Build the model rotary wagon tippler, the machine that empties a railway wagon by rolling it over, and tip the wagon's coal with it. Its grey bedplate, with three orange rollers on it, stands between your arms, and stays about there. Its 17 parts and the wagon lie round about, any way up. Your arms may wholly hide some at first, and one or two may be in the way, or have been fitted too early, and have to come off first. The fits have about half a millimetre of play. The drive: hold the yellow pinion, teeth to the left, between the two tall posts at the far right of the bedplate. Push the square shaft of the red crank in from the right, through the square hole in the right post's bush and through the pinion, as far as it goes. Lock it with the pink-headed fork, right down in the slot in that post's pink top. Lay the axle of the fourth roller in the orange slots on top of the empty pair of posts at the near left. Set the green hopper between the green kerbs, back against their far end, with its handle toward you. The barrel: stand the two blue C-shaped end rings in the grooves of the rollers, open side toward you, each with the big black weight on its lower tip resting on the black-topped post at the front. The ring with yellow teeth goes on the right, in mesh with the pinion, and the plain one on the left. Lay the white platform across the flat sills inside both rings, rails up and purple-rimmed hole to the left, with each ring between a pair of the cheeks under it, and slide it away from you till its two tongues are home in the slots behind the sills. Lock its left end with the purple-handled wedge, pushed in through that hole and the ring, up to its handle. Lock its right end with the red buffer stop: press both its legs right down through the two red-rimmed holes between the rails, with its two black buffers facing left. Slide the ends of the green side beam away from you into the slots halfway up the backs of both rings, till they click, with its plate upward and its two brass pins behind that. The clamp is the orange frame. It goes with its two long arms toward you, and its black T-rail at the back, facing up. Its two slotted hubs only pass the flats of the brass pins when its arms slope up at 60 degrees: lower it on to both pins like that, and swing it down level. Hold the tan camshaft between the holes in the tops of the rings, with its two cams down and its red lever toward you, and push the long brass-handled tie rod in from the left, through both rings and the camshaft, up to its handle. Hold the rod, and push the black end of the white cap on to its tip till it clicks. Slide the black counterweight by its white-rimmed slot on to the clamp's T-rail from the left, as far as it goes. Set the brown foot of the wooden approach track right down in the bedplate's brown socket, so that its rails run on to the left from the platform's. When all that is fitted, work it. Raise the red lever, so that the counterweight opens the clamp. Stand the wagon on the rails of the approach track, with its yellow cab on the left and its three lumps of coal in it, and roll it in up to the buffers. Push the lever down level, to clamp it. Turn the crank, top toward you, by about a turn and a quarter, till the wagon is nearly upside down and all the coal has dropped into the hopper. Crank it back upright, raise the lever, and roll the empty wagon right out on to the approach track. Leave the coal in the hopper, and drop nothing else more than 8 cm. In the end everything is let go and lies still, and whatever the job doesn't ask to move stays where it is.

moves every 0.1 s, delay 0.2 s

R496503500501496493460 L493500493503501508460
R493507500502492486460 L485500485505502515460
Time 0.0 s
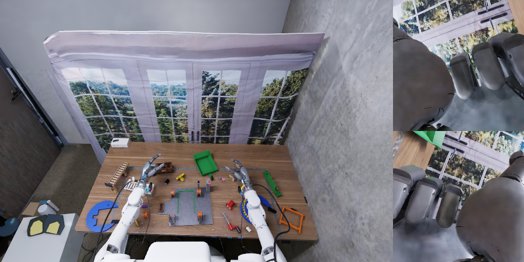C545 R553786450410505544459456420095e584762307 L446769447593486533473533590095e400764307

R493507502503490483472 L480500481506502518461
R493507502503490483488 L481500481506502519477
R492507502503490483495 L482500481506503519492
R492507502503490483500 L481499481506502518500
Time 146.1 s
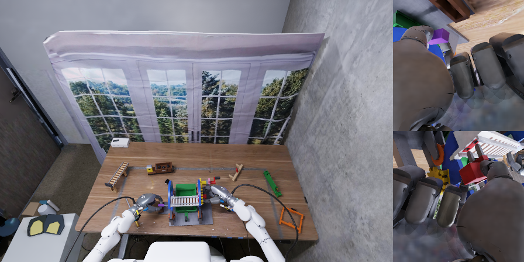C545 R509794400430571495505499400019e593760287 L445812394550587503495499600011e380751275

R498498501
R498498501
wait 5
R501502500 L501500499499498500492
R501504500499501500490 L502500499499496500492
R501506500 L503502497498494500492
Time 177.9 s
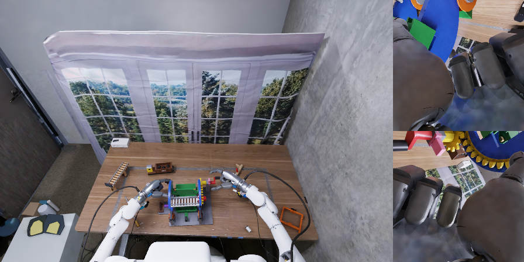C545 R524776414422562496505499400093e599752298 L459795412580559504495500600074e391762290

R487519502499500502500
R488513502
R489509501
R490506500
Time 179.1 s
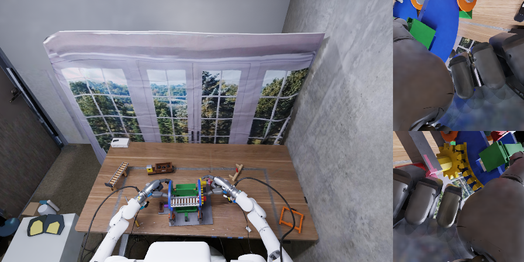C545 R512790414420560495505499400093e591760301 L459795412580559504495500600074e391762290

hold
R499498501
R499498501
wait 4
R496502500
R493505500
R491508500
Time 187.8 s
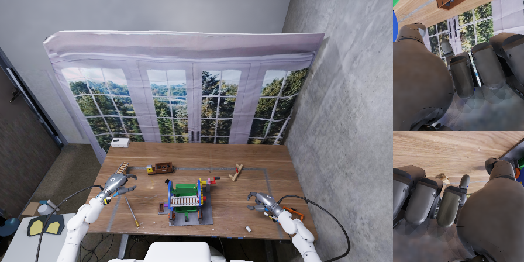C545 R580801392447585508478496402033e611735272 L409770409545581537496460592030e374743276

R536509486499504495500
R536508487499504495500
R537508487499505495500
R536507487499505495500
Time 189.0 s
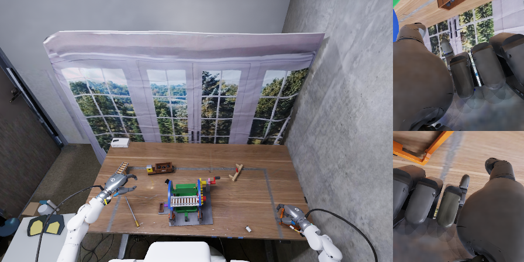C545 R622810378469594512462499408033e611731264 L410770409545581537496460592030e374743275

R518504493500502498500
R518503495500502497500
R514502496500502498500
R511501497500502498500
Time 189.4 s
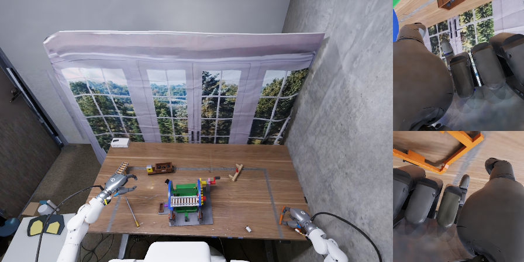C545 R629812375473596512459500409033e611730264 L410770409545581537496460592030e374743275

R509502497
R508502497
R508502496500501499500
R508502497
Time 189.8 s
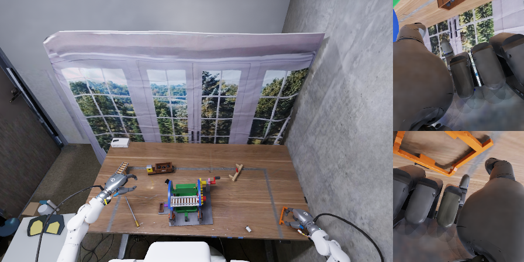C545 R633812374475596512457501410033e612730264 L410770409545581537496460592030e374743275

R508502497499501499500
R505502498
hold
hold
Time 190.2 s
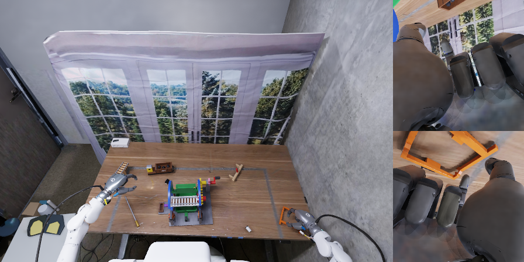C545 R636813373477597512457501410033e612730264 L410770409545581537496460592030e374743275

hold
R498510501499501500500
R496519502497502501500
R494520501497501501500
R496516501
R497513502499500501500
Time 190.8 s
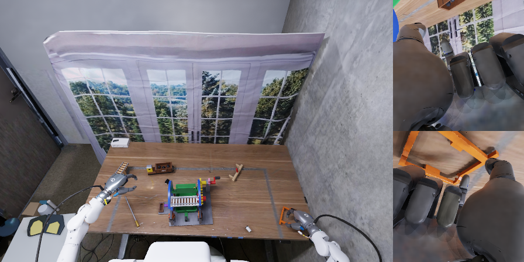C545 R635817373477597510455498411033e611732265 L410770409545581537496460592030e374743275

R497511502
R497508502499500500500
R497507501
R497508501
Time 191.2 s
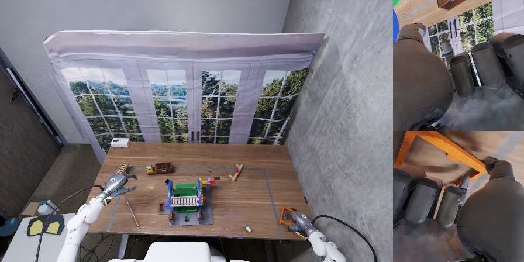C545 R634822373476597508455496411033e611734268 L410770409545581537496460592030e374743275

R497508502
R498508501
R498505500500501501468
R498502500500500501468
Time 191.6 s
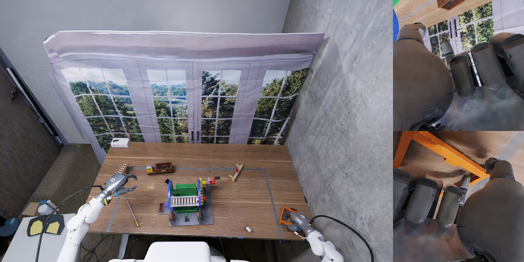C545 R633825374477597508455496411033e611735269 L410770409545581537496460592030e374743275

R499501499500500500493
R499501499500500500493
R499501499500500500493
hold
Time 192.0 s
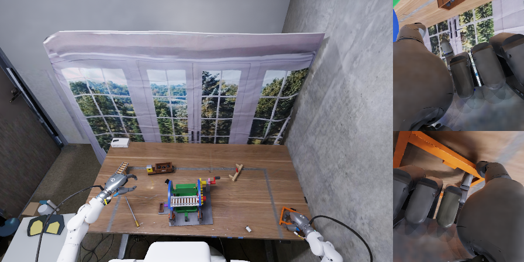C545 R633826374476597508455496411010e610735269 L410770409545581537496460592030e374743275

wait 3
R499483500
R500464500
R510448504501500501493
R518443505
R519443514500503503493
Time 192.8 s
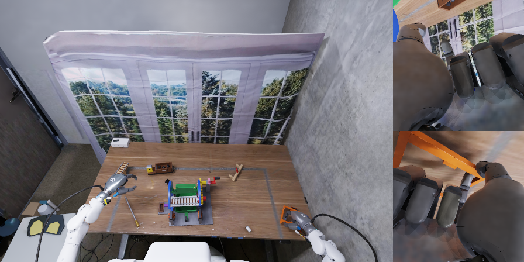C545 R633817373475597507454495411010e611731265 L410770409545581537496460592030e374743275

R514444522499505506493
R500460529498505508493
R488476532498504509493
R481485532498503510493
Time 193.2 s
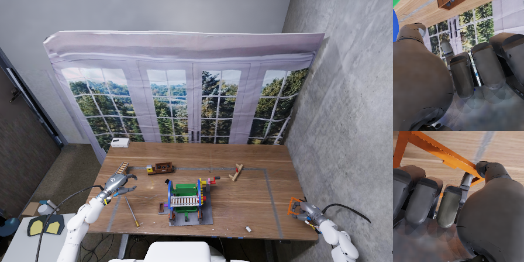C545 R639797379469595507450490414010e614725266 L410770409545581537496460592030e374743275

R488490521499501506493
R484494520499500505493
R478497523498501507493
R472496528497500508493
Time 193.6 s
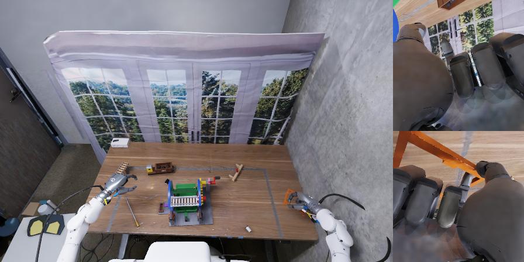C545 R633792389458591506448481416010e615723272 L410770409545581537496460592030e374743275

R480496519498500506493
R480496518499499505493e498508512
R475498520498499506493e498511514
R469494526499499507493
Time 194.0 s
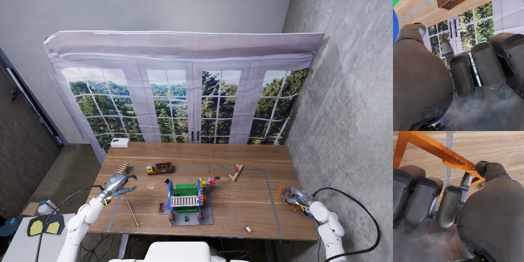C545 R625791397450587503450473418010e616723278 L410770409545581537496460592030e374743275

R479493519499499505493
R478494517499498504493
R474495519498498505493e497510515
R468493522498498506493e496513518
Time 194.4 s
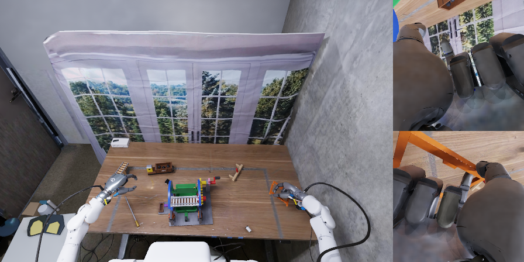C545 R615790404443582500453467418010e615726283 L410770409545581537496460592030e374743275

R477492518500499505493
R477491516500498504493
R473493517498497505493
R466491519498496506493
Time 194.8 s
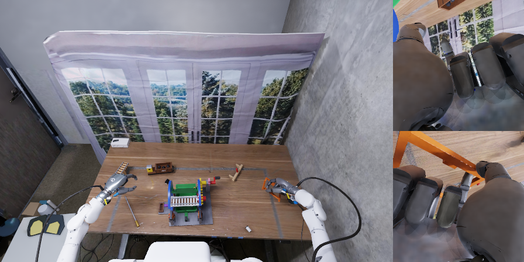C545 R606789410438578496457462418010e614729289 L410770409545581537496460592030e374743275

R478491515499498504493e495510513
R477491513499498503493e494510513
R472489516498497504493
R465486518499496505493
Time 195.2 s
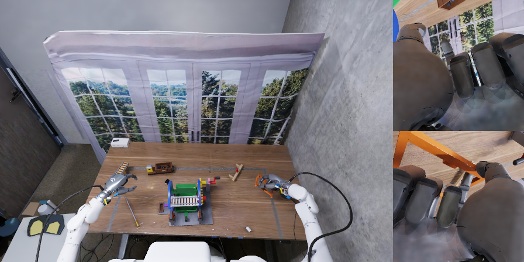C545 R595788416433574491462456418010e613732295 L410770409545581537496460592030e374743275

R477490514500498504493
R477491511499497504493
R472490512498496504493
R467487515498496504493
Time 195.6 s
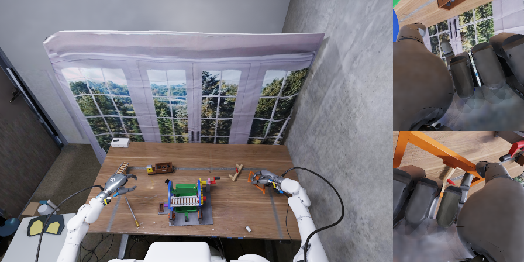C545 R584785421429569487468452418010e611734301 L410770409545581537496460592030e374743275

R477489511499497503493
R476488510499496503493
R472488510498496503493
R467485512498495503493
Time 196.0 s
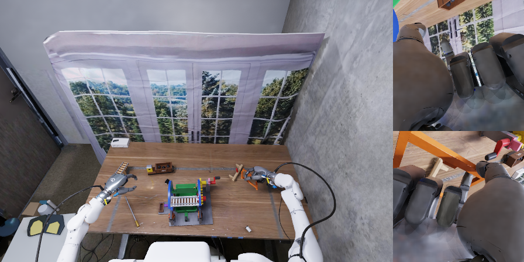C545 R574781425427565481475448418010e608736307 L410770409545581537496460592030e374743275

R477488509499496502493
R476487508499496502493
R473487507498496503493
R466484508498495503493
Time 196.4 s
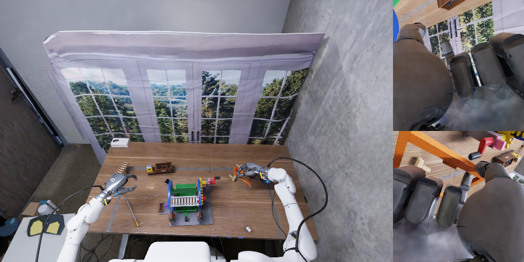C545 R563777428426562474482445419010e605737314 L410770409545581537496460592030e374743275

R477488506499496502493
R476487505499495502493
R473486505497495501493
R466483505497494502493
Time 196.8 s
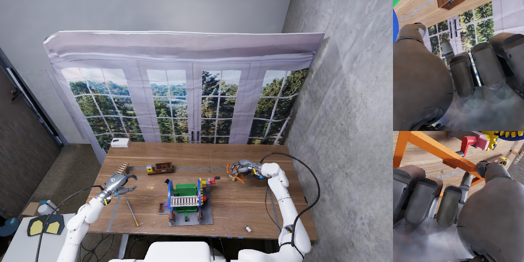C545 R552773430425558468489441420010e602737320 L410770409545581537496460592030e374743275

R477486504499496501493
R478487502499495501493
R473486501497494501493
R465482501497493501493
